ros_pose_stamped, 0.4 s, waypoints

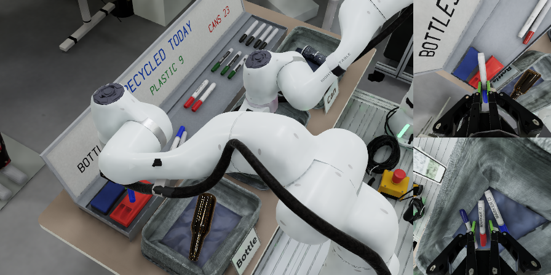R 369 23 23, -19 1 -98, 77 62 -15, 35. L 596 403 140, 0 1 -100, -71 -70 -1, 14. Camera 98 865 1199, 30 -52 -80, -86 -51 1
right_pose: {position: {x: 0.3686, y: 0.0227, z: 0.0227}, orientation: {x: -0.433, y: -0.896, z: 0.038, w: 0.089}}
right_gripper: {position: 0.0350}
left_pose: {position: {x: 0.5957, y: 0.4031, z: 0.1396}, orientation: {x: -0.923, y: 0.384, z: 0.002, w: 0.004}}
left_gripper: {position: 0.0139}

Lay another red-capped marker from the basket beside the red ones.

right_pose: {position: {x: 0.3675, y: 0.0227, z: 0.0228}, orientation: {x: -0.433, y: -0.896, z: 0.037, w: 0.091}}
right_gripper: {position: 0.0003}
left_pose: {position: {x: 0.5957, y: 0.4030, z: 0.1396}, orientation: {x: -0.923, y: 0.384, z: 0.001, w: 0.003}}
left_gripper: {position: 0.0000}
